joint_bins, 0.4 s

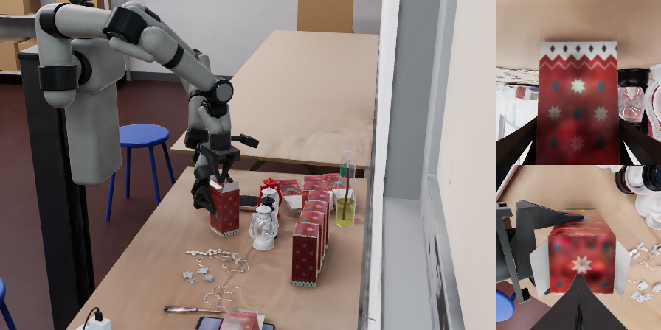R joints -96 20 -108 -82 105 50 -1, 394 -87 158, 1 0 -100, 73 -69 1, 0. L joints -44 34 -90 -101 -124 2 -27, 394 -77 68, 61 -59 -54, 69 73 -3, 58. Camera 880 -1660 850, -24 90 -37, 97 25 0

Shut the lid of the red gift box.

132 127 127 129 128 125 130 0 128 128 128 128 128 128 128 151
